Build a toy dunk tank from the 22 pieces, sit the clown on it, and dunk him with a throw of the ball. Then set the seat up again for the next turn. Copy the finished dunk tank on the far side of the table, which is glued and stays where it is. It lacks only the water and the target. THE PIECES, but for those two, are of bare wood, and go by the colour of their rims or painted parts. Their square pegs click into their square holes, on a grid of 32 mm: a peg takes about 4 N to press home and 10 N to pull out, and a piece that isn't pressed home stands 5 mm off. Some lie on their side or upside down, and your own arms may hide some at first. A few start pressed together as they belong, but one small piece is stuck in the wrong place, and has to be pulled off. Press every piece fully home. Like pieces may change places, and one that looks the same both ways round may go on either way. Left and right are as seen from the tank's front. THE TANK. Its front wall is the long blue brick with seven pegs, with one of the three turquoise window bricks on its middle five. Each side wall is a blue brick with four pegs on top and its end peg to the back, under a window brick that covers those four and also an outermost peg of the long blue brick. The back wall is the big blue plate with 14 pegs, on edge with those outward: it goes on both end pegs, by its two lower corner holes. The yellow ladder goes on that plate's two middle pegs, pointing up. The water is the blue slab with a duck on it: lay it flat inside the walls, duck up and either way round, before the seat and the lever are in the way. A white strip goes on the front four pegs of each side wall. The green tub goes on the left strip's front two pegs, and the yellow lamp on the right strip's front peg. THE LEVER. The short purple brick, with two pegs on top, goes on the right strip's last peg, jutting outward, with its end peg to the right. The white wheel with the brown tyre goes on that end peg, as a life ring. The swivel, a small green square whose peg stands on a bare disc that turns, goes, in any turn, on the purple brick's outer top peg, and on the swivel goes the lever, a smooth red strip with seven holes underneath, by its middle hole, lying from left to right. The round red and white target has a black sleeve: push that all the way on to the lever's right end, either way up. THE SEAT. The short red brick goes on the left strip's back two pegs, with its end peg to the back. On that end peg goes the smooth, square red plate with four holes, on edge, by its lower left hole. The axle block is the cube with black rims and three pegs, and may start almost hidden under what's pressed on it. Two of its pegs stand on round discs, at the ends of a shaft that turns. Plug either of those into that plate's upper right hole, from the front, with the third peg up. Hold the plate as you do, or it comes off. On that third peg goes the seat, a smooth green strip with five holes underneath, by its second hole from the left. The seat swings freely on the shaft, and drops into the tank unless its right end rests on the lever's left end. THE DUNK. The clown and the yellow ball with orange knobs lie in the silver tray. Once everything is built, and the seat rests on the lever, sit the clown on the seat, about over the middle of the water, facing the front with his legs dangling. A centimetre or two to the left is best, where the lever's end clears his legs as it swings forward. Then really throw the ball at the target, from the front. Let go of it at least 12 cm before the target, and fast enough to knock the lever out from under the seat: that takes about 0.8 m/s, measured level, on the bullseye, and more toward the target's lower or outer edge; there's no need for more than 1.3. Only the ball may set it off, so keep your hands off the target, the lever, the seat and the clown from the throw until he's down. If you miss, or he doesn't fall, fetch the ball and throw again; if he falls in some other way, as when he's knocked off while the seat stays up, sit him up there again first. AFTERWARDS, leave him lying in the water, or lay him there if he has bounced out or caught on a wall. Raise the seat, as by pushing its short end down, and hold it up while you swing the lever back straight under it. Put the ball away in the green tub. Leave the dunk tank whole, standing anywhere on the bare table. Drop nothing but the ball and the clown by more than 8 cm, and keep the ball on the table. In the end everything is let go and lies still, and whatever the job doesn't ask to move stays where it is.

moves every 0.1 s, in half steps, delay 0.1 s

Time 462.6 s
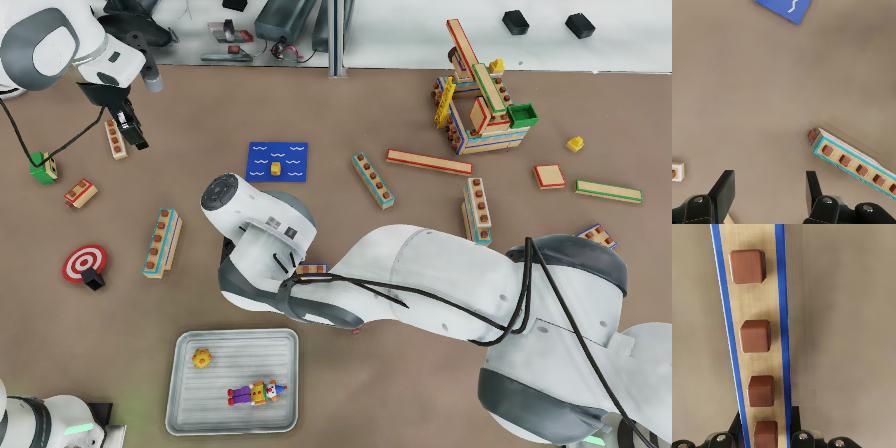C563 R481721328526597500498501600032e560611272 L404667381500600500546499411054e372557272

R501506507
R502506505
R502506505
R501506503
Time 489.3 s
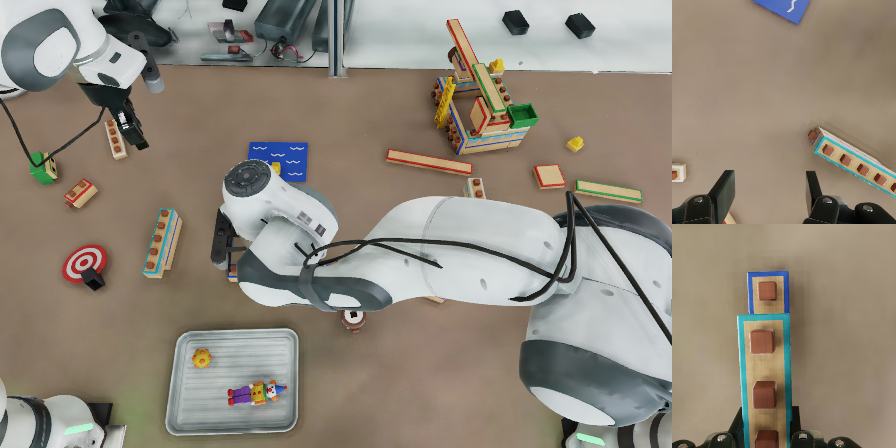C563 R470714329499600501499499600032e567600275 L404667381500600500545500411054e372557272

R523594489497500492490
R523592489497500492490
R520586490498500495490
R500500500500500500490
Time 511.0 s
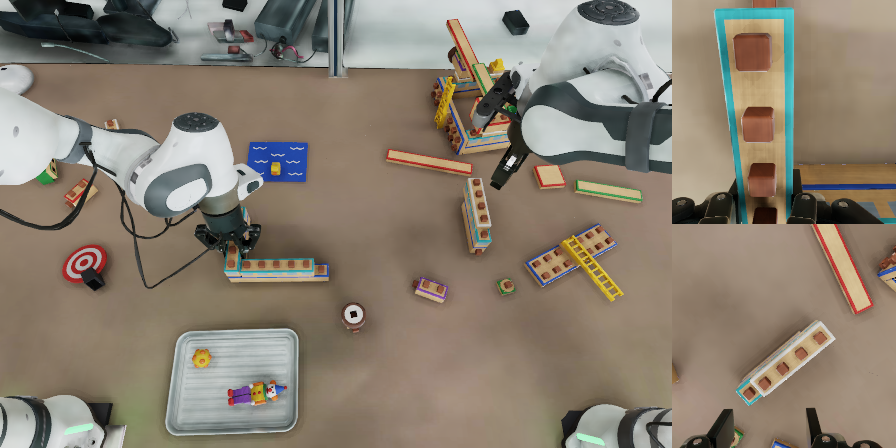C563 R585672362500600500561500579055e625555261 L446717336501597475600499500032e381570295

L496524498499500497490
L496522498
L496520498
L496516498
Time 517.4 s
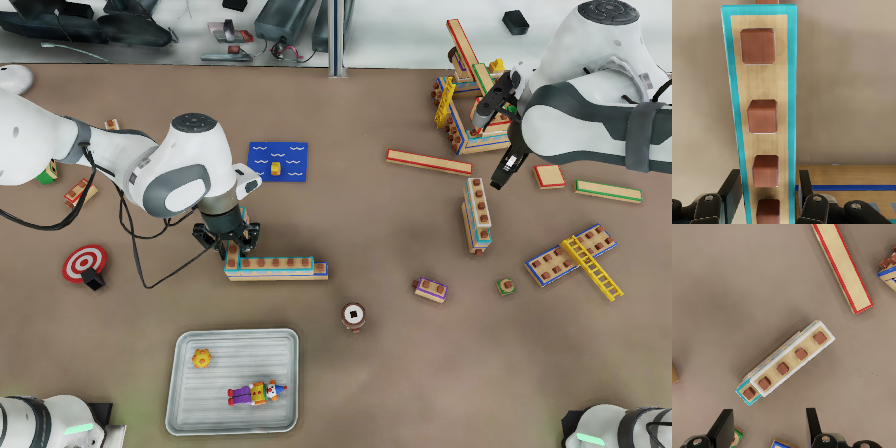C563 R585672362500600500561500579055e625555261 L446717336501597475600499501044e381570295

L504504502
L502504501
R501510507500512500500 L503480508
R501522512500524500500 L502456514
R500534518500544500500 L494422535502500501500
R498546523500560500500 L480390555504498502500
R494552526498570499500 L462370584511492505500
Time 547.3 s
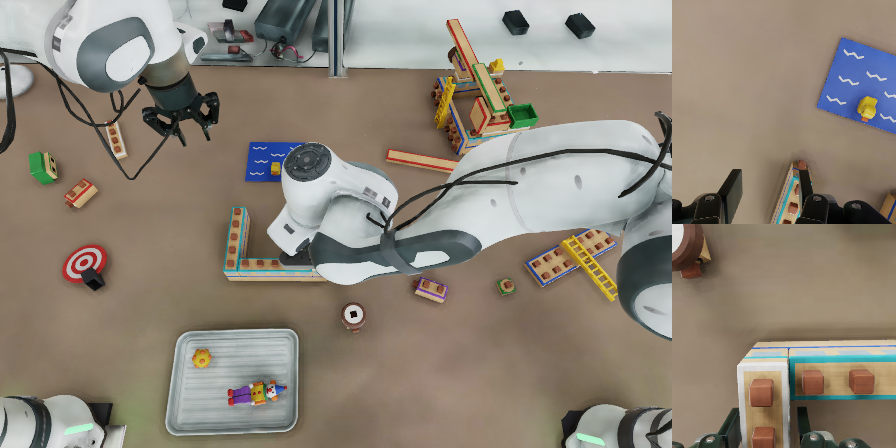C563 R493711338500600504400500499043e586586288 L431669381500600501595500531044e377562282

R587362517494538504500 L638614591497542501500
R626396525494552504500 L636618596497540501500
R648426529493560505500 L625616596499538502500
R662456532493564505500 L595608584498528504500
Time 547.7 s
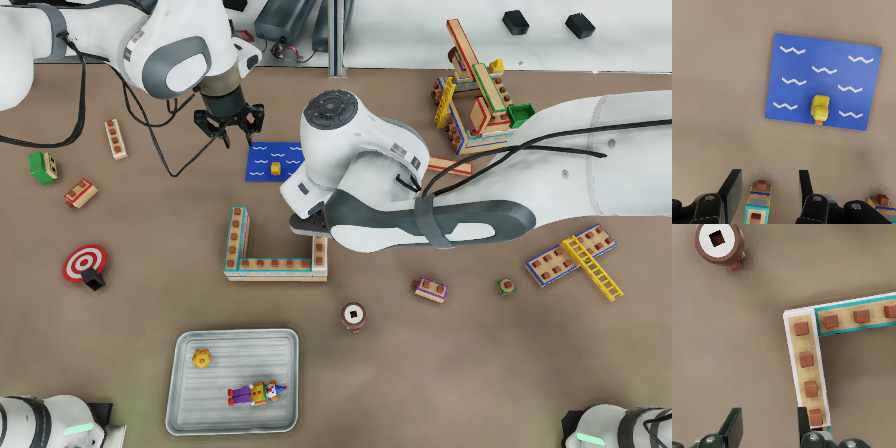C563 R505687345501600505402500517043e597573282 L452685390502600500599498510044e383575300

R666472533495568506500 L569600569500520504500
R664478537496572509500 L536582550501512507500
R657476538497574510500 L514568536501508507500
R654474539497576510500 L502542528503504508500
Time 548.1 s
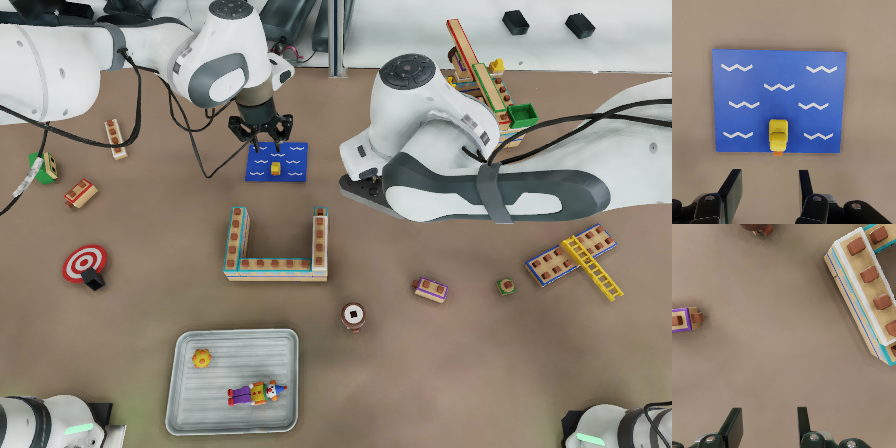C563 R532682352504600503413502549043e608565276 L463699397503600499600497501044e389589311

R651472542499576511500 L499522521503504508500
R648472543499578511500 L499512520505504507500
R646472543499578511500 L500508518505504507500
R645472545499578511500 L501510516505504507500
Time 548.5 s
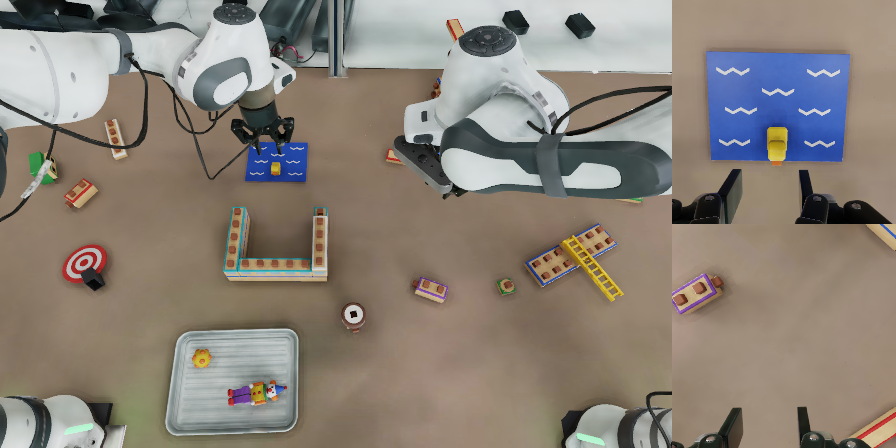C563 R558679360504600501438501578043e617560271 L463702398503600498600497502044e390592313

R645472545499576511500 L499510515505504507500
R645472545499574511500 L499510515505504507500
R643470544499570511500 L499510515505504507500
R642470546499566511500 L499510515505504507500
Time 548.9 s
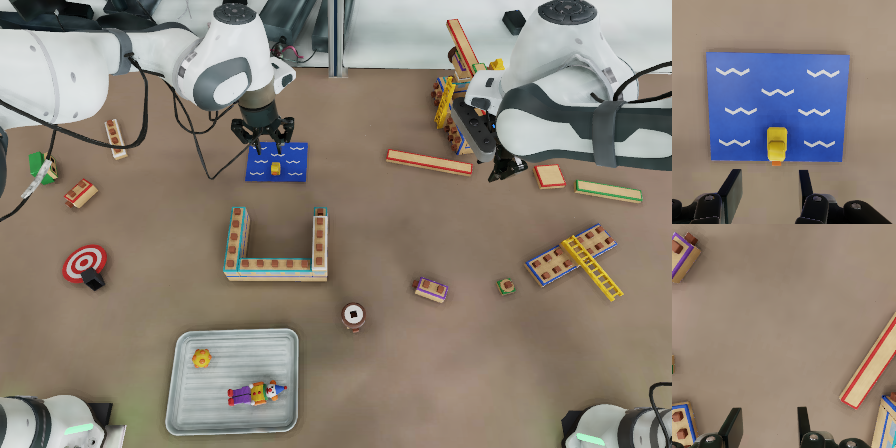C563 R583675369504600501471500596043e623558268 L463702398503600498600497502044e390592313

R639470547499564511500 L499510515505504507500
R629470546499556511500 L503510512504504506500
R619470548500550509500 L505510509
R594474545500540509500 L504510506
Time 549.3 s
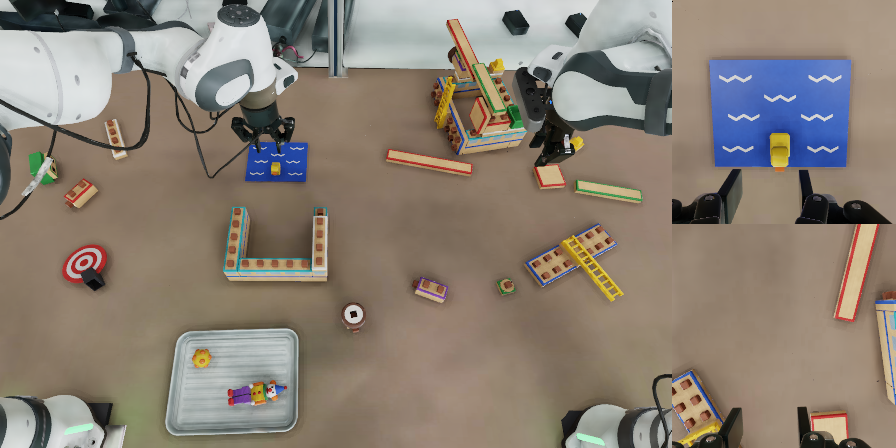C563 R608671376504600500501500600043e627557268 L463702400500600500600500499044e391592313

R575476543500532509500 L500508504
R546484538500522509500 L496506503
R526490533499516511500 L496504503
R507498528499512511500 L496504503
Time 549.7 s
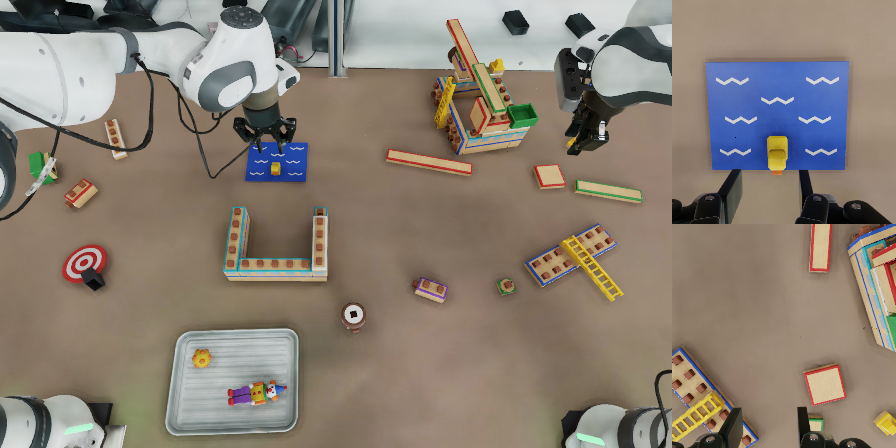C563 R622668379504600500514499599043e630557268 L463703400500600501600500499044e391593313

R492502525500508509500 L497504501
R487504523500506509500 L497504501
R484506523500504509500 L497504501
R484506523500504509500 L497504501
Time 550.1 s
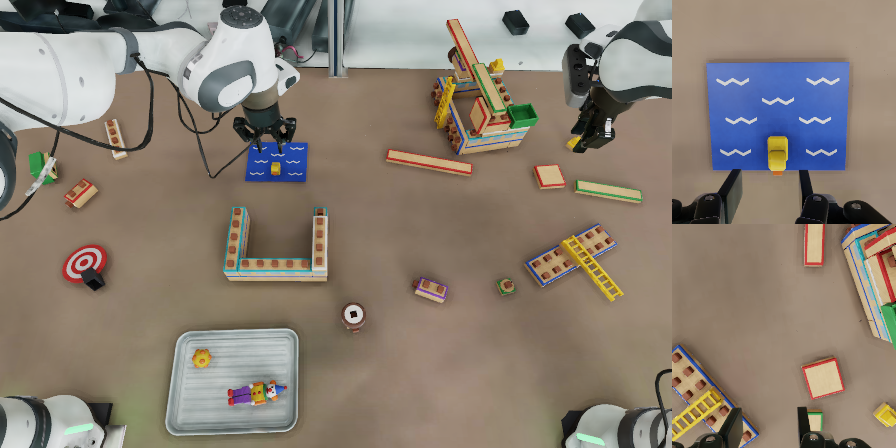C563 R625667380504600500517499599043e630557268 L463703400500600501600500499044e391593313

R484506523500504509500 L497504501
R484506523500504509500
R484506523500504509500
R488506521499504506500
R494504517
R497502510
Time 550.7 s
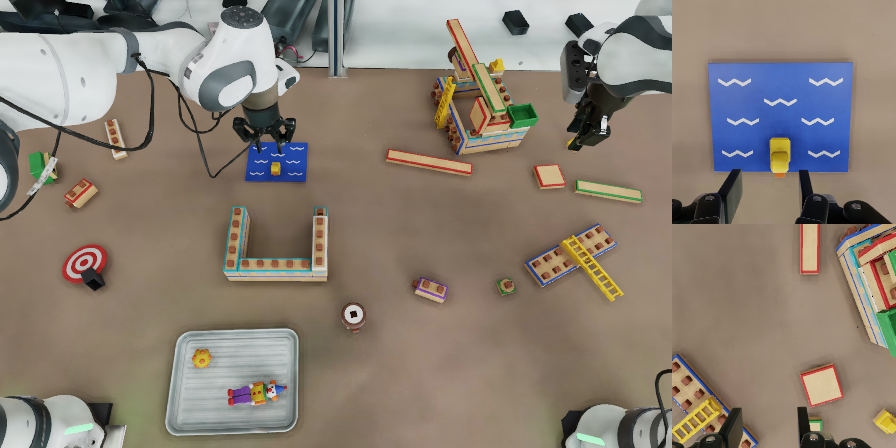C563 R623668382501600500519500598043e630558270 L463703400500600500600500499044e392594314

hold
hold
R499496497
hold
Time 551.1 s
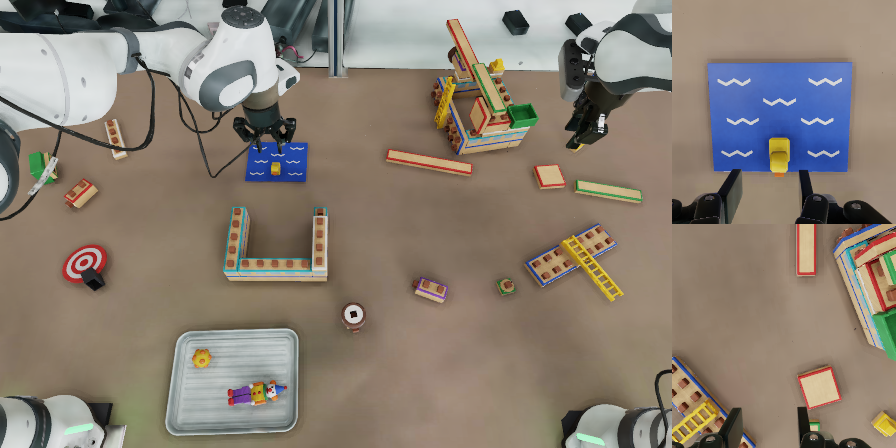C563 R623668383500600500519500598043e630558271 L463703400499600500600501499044e392594314

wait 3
L501520498
L504540497
L505560498
L507570499
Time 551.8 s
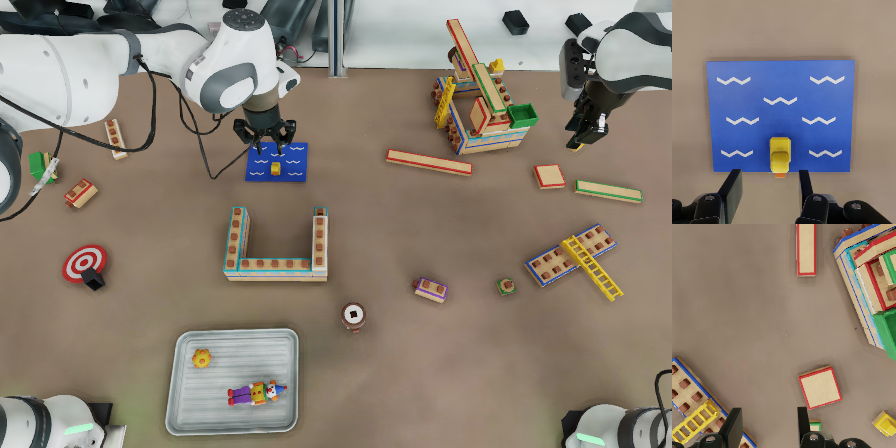C563 R623668383500600500520500598043e630558271 L463705400499600500600501498044e392595314

L507568503
L505556507
L505542509
L504532511505496498500
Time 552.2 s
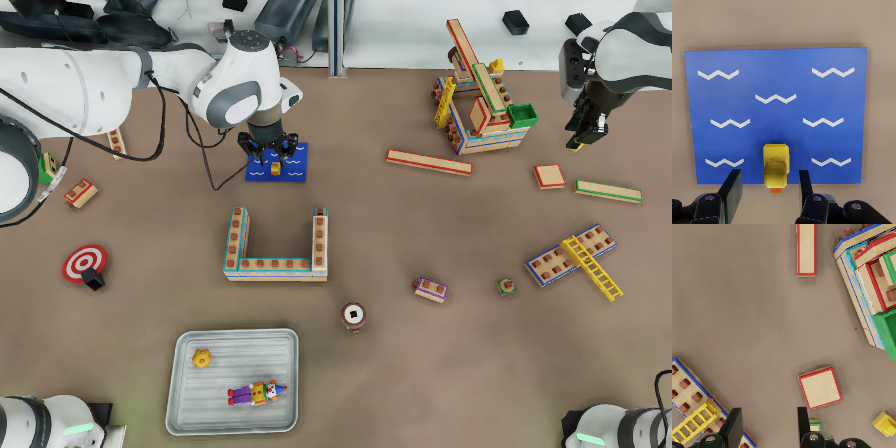C563 R623668383500600500520500598043e630558271 L463715399499600498600501498044e393599316

L504524511505496498500
L504518511504496500500
L505516509
L505518509
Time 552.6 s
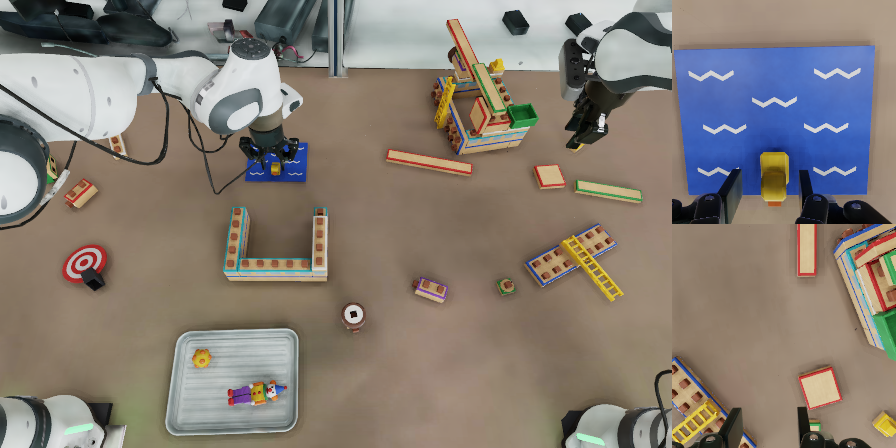C563 R623668383500600500520500598043e630558271 L463719399499600499600501498044e393601317

L505520509
L502520510
L502516510
L502510510
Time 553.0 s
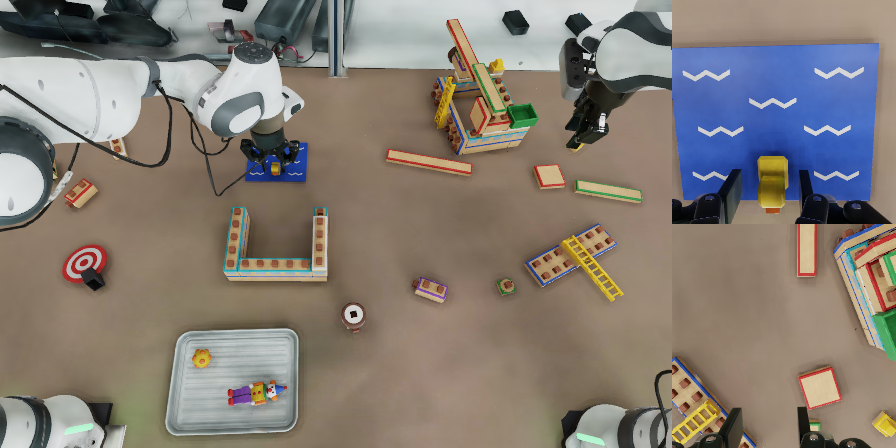C563 R623668383500600500519500598043e630558271 L463721399499600499600501498044e394603317

L504504511
L505502509
L504502506
L502502505
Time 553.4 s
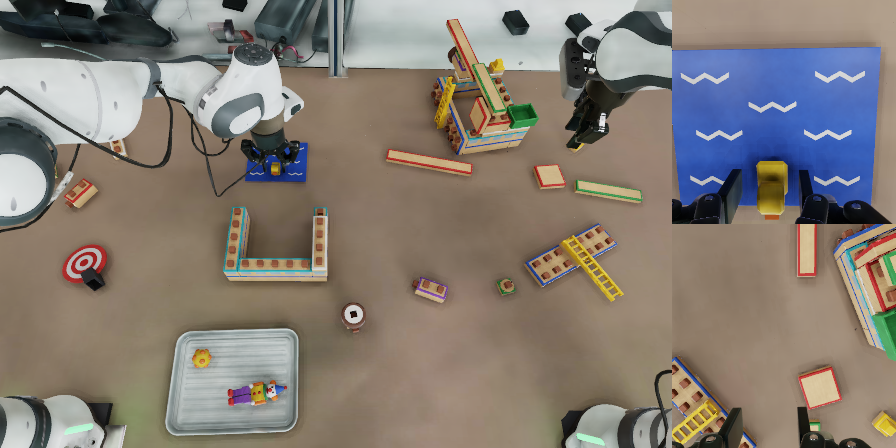C563 R623667383500600500519500598043e630558271 L463722399499600499600501498044e394603318

L502502505
L500502504
L500502504
hold
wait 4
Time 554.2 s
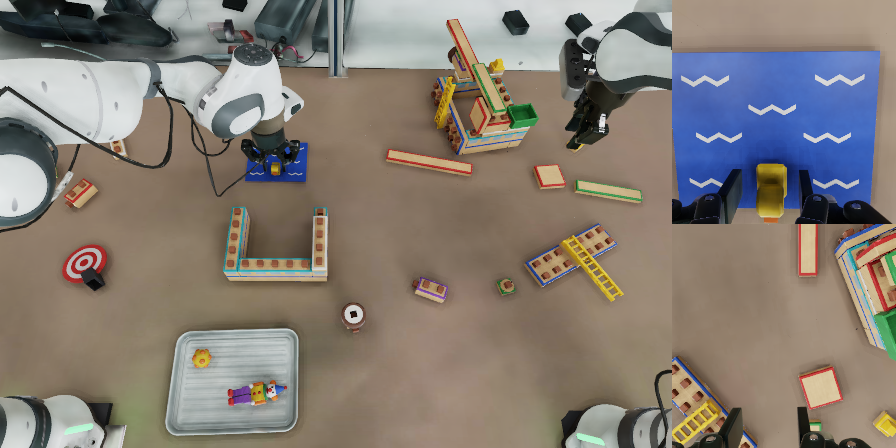C563 R623668383500600500519500598043e630558271 L464722400499600500600501499044e394603318

hold
hold
hold
L501500498500500500460
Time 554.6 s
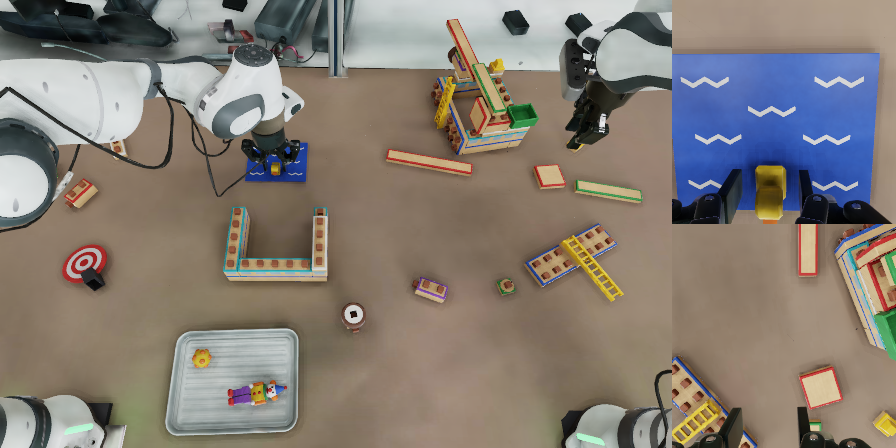C563 R623668383500600500519500598043e630558271 L464722400499600500600501499044e395603318

L501500498500500500460
L500500500500500500460
L498500499500500500471
L498500499500500500478
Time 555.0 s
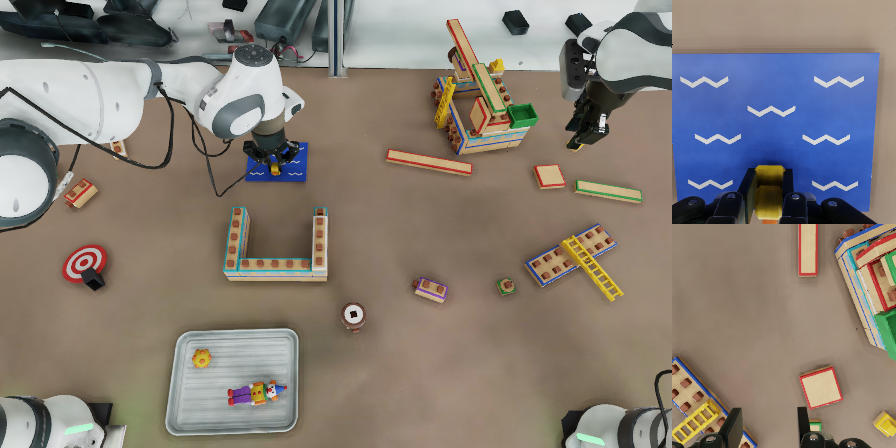C563 R623668383500600500519500598043e630558271 L464722400499600501600501499022e395603318

L498500499500500500478
L498500499500500500478
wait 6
L498474499
L499446497
L500398487
L501356474498500504490
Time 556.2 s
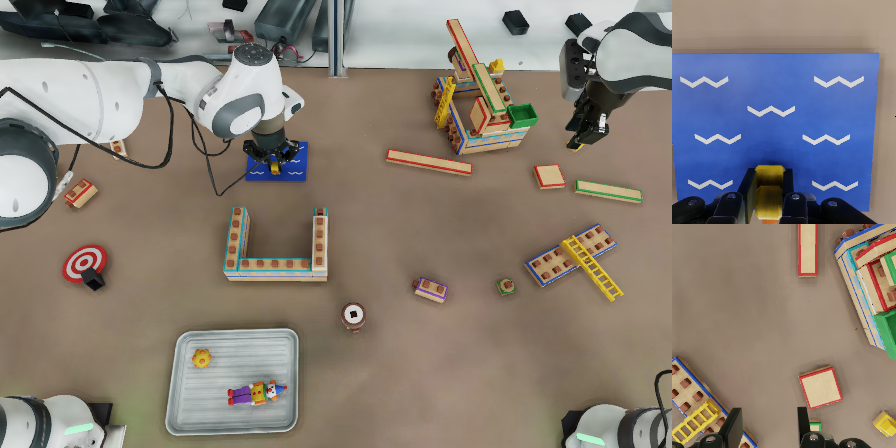C563 R623668383500600500519500598043e630558271 L464720401499600501600501500022e395602317

L503340428497500512490
L505342385494498517490
L507378339494498522490
L503414310495498524490
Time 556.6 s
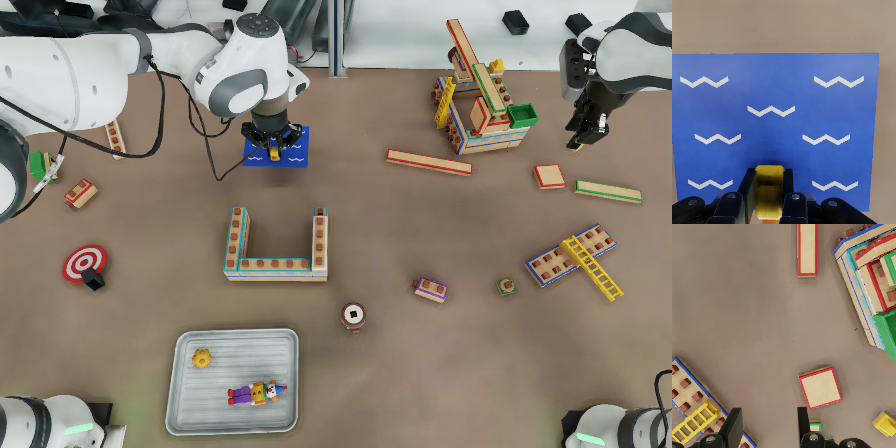C563 R623668383500600500519500598043e630558271 L467701396494600503600506500022e395592311

L499444295494498526490
L493460293494498526490
L488466303495498524490
L487468316497498521490
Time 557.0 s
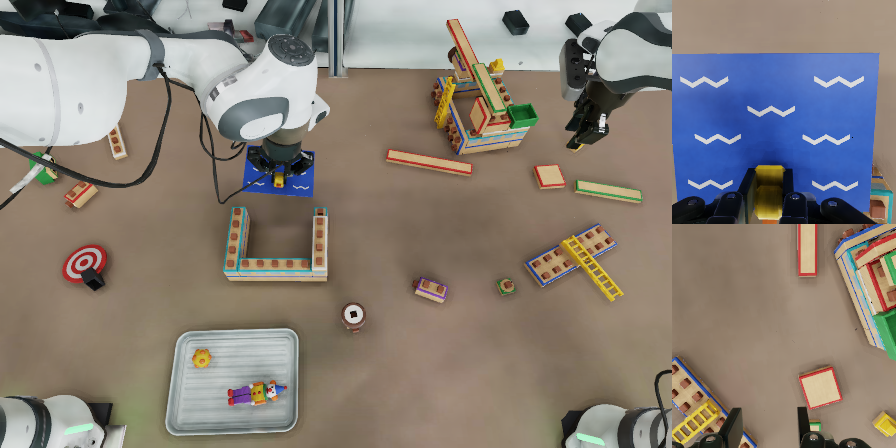C563 R623668383500600500519500598043e630558271 L471694370482598502598518500022e398580300

L482474345497498516490
L479482368497498512490
L477496409497498507490
L475510441496498505490
